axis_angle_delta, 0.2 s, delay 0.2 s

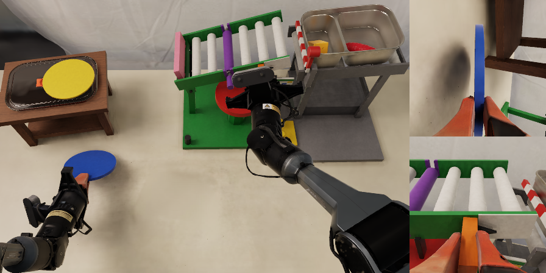R 514 -148 243, 96 -9 -26, -1 -95 31, 15. L 337 281 81, 87 -4 -49, 49 -3 87, 8. Camera -2 -8 849, 51 -1 -86, -2 -100 0

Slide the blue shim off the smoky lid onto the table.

right gripper: 0.0
left position: 0.6 -0.1 -0.7; rotation: -0.26 0.96 0.03 1.8; gripper: 0.0
